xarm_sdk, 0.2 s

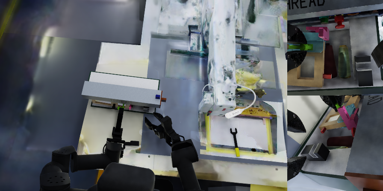R 466 -59 87, 65 57 -50, 61 -78 -10, 50. L 480 111 120, 100 -4 1, 2 9 -100, 14. Camera 62 -41 1441, 37 2 -93, 9 -100 1
right.set_servo_cartesian([466.1, -59.2, 87.0, -168.6, -59.6, 28.1])
right.set_gripper_position(403)
left.set_servo_cartesian([479.7, 110.7, 120.3, -89.3, 5.1, -92.2])
left.set_gripper_position(111)

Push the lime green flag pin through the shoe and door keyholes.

right.set_servo_cartesian([466.2, -59.4, 87.1, -168.7, -59.5, 28.2])
right.set_gripper_position(406)
left.set_servo_cartesian([490.0, 110.8, 121.4, -89.3, 5.0, -92.1])
left.set_gripper_position(63)
